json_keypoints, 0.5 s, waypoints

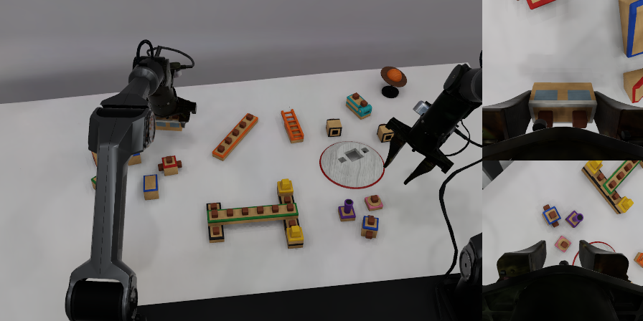R 279 -250 149, -4 40 -92, 70 66 25, 44. L 567 206 62, 33 -8 -94, 21 98 -1, 63. Camera -489 151 1047, 68 -7 -73, -11 -99 0
{"right": {"points": [284.3, -297.1, 258.6, 256.7, -270.7, 140.5, 301.5, -228.6, 156.5]}, "left": {"points": [527.6, 215.2, 174.8, 575.9, 246.8, 61.7, 558.7, 165.4, 62.2]}}

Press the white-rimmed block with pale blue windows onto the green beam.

{"right": {"points": [284.2, -296.7, 258.5, 256.4, -270.5, 140.3, 301.5, -228.2, 156.4]}, "left": {"points": [330.4, 135.2, 226.1, 372.6, 153.0, 113.2, 369.9, 111.3, 113.4]}}
